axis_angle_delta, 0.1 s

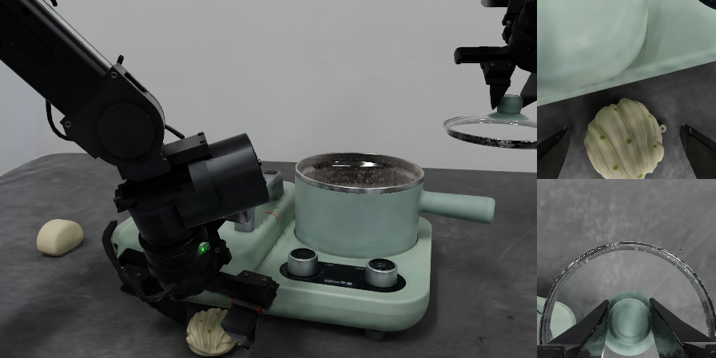R 411 -260 219, 62 8 -78, 13 -99 0, 30. L 148 62 21, 40 -13 -91, -34 -94 -1, 80. Camera -332 -79 337, 94 16 -30, 17 -99 0

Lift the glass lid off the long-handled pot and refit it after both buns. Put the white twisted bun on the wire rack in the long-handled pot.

right position: 0.2 0.0 0.4; rotation: 0.26 -0.95 -0.15 1.0; gripper: 0.0
left position: 0.0 0.0 0.0; gripper: 8.0
